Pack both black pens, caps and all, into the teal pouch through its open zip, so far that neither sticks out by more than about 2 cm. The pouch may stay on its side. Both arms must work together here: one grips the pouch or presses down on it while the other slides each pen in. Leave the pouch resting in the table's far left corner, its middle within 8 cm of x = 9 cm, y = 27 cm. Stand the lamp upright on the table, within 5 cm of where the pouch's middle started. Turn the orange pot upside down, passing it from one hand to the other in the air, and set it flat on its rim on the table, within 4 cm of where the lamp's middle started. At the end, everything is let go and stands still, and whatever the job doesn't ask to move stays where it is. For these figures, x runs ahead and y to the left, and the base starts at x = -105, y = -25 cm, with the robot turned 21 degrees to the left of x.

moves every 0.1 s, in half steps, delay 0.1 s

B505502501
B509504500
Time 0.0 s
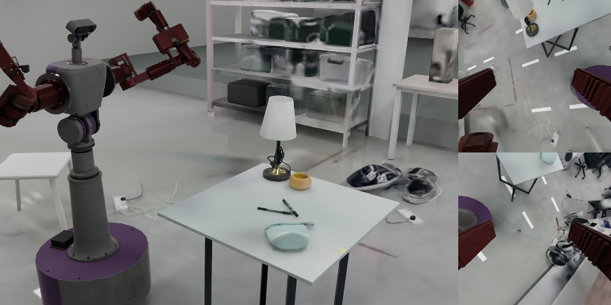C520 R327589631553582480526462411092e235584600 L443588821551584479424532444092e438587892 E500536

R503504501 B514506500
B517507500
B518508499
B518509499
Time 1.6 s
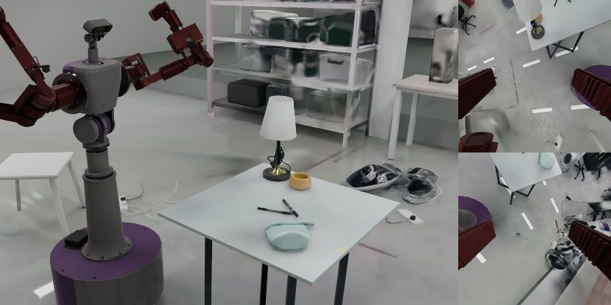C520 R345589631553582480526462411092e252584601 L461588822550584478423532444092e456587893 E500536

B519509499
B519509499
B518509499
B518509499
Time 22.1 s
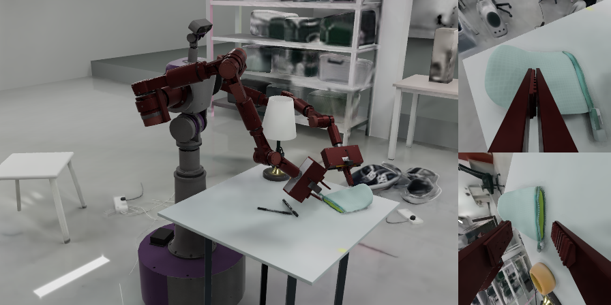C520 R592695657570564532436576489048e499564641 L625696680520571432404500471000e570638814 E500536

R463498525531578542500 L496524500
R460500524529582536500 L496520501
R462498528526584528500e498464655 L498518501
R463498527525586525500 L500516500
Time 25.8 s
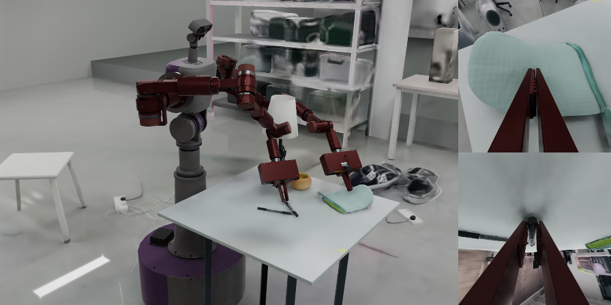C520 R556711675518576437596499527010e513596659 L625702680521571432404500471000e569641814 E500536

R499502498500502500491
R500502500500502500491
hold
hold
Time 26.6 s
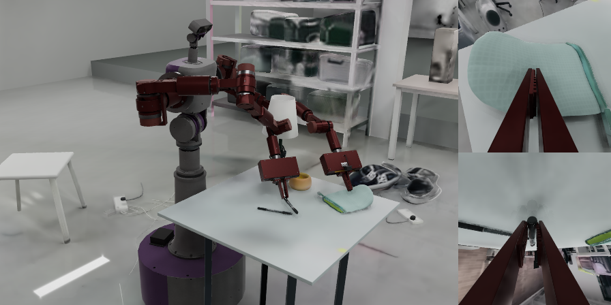C520 R556707675519577439595501530010e511593654 L625702680521570432404500471000e569641814 E500536

R516484447521430515491e440442360
R518496435522416513491
R518500429517410506491
R516502431515410499491
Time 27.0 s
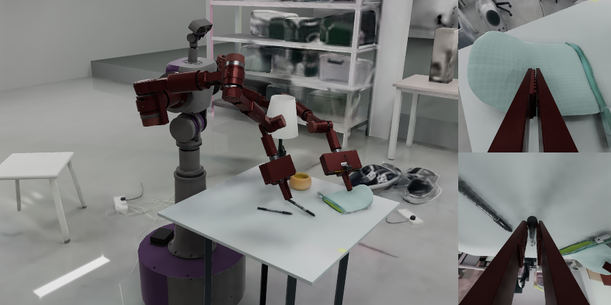C520 R559705665537587468561503579010e497582627 L625702680521570432404500471000e568641814 E500536

R517500427508410488491
R518500429505410481491
R516504436501422476491e422484442
R516508436497434471491e462480478
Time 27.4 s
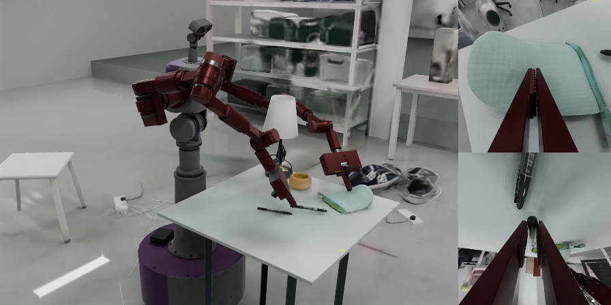C520 R563705651554584505495497600010e476577604 L625702680521571432404500471000e568641814 E500536

R522520463497458480491
R532526488498480490491
R526524501499492496491
R518520508
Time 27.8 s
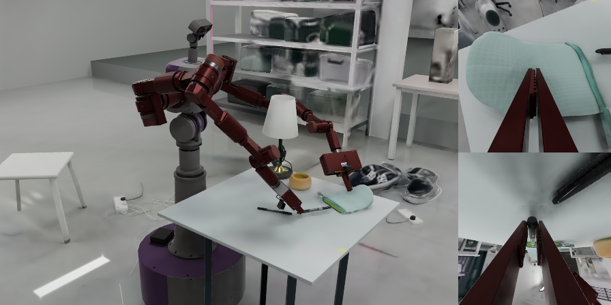C520 R568709645561576521468500595010e474577602 L625702680521571432404500471000e569641813 E500536

R511512502
R504502499
hold
hold
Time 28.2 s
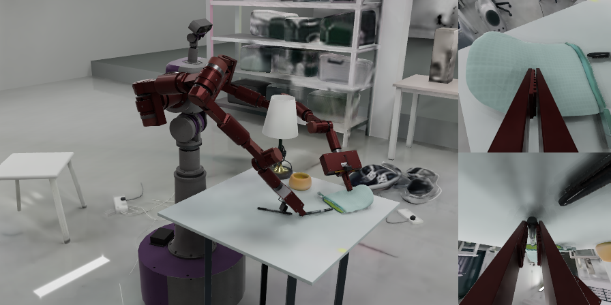C520 R570711646561576521467501594010e477578604 L625702680521571432404500471000e569641813 E500536

hold
R511502500
R519502504
R524502508
R530502510
R537500511 L500502500
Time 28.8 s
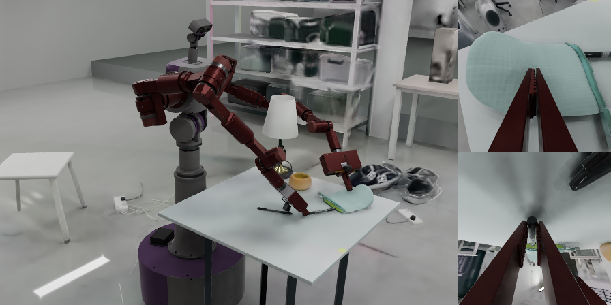C520 R574711647561576521467501594010e481578608 L625702680521571432404500471000e569641813 E500536

R540500514
R548502518
R560500522
R565502524 L500502500
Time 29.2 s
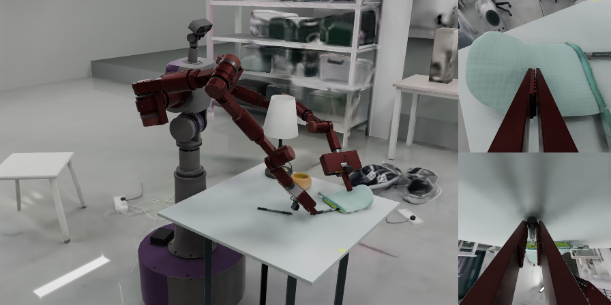C520 R584711649561576521468500595010e491576619 L625702680521571432404500471000e569641813 E500536

R567502528
R563500525
R558502522
R539502517
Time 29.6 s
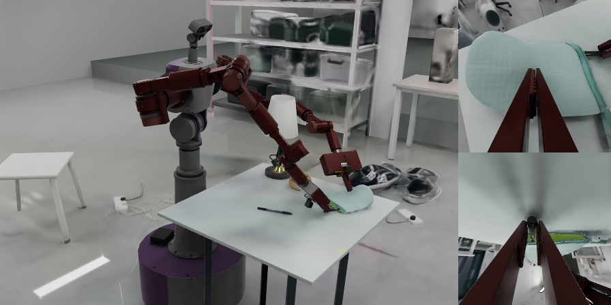C520 R599711654561576520468500595010e503575639 L625702680521571432404500471000e569641813 E500536

R526500511 L500502500
R513500506500500500515
R502502499500500500515
R495500498501500497506
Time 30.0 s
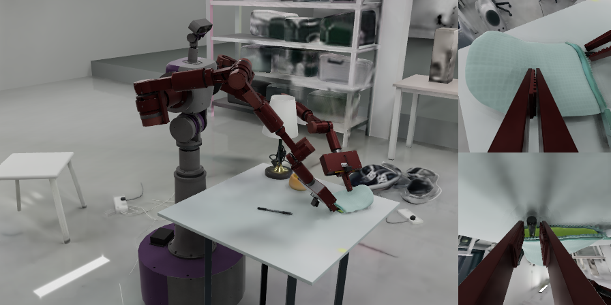C520 R602711656561576521467501594021e506576644 L625702680521570432404500471000e568641813 E500536

R488500496 L500502500
R477500490504500494500
R470498488505500490500e437536359
R466496485506504489500e417556346
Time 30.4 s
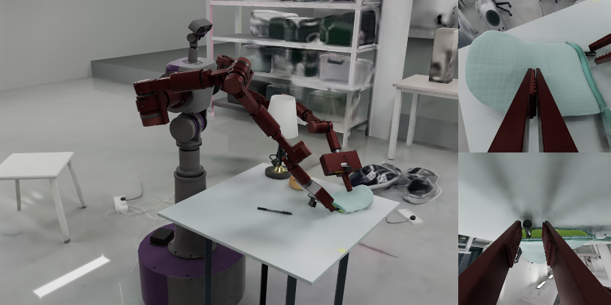C520 R599711656564574523466501594024e501578633 L625703680521570432404500471000e568641813 E500536

R468494483506502487500
R475498484503502492500
R482500488502502495500
R492502495501502497476e472530466
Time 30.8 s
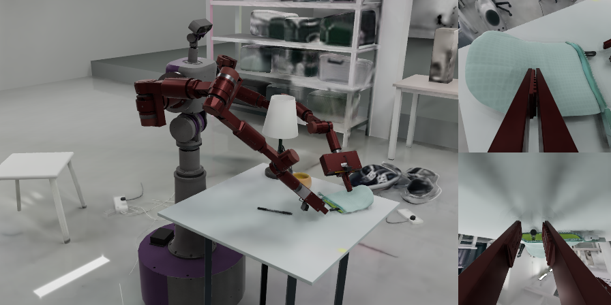C520 R593710653569568524467500594024e487589609 L625703680521571432404500471000e568641813 E500536

R499500498502502499476e487516484
R506502500
R517500504
R527500509
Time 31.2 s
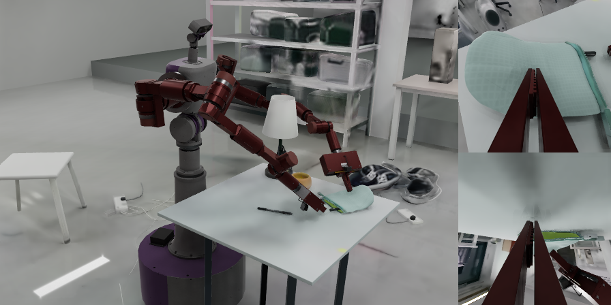C520 R593711653570568524468500595000e485591607 L625703680521571432404500471000e568641813 E500536

R537502513
R541500516
R541500516
R530500512
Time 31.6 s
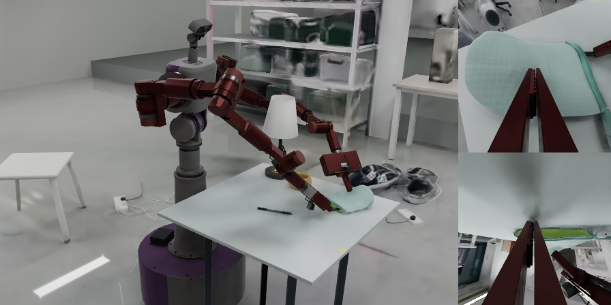C520 R601711656570568524468500595000e492589616 L625703680521571432404500471000e568641813 E500536

R523500508
R510500505
R503500503
hold
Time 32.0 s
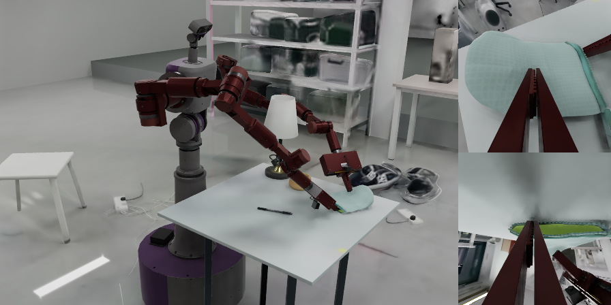C520 R604711657570568524467500595000e496588621 L625703680521570432404500471000e568641813 E500536

hold
R490492497
R483482494
R463464487
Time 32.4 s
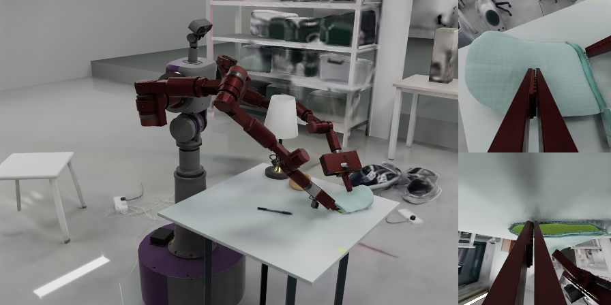C520 R603710657570568524467500595000e494587618 L625703680521570432404500471000e568641813 E500536

R446450482500502500500
R425456488500512504540
R410464494499522509540
R395478500502532510528
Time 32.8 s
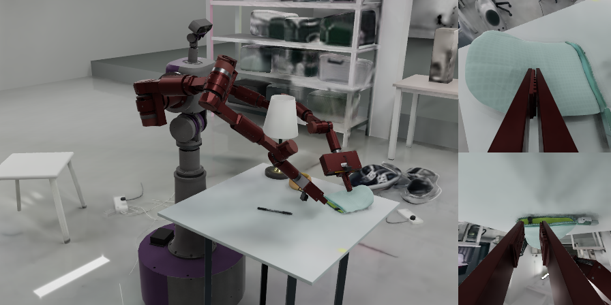C520 R589701655569569519473500596029e482584606 L625703680521570432404500471000e568641813 E500536

R385488508500540511506
R379492508497542510500
R384490511498542505500
R381492518499540503500
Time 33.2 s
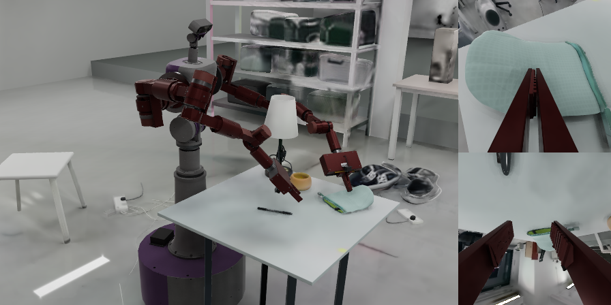C520 R564698656567574499503499600045e470591596 L625703680521571432404500471000e568641813 E500536

R380492516496540501500e534500521
R390498515496536500500e552500535
R403502514497532497500
R439528509497522499500
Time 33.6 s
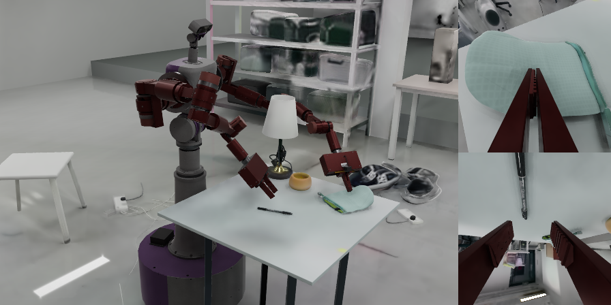C520 R540697659564574478534499594045e476593599 L625703680520571432404500471000e568641813 E500536

R475548503498508501500
R492542501
R498530501e522504519
R500516500e517494517
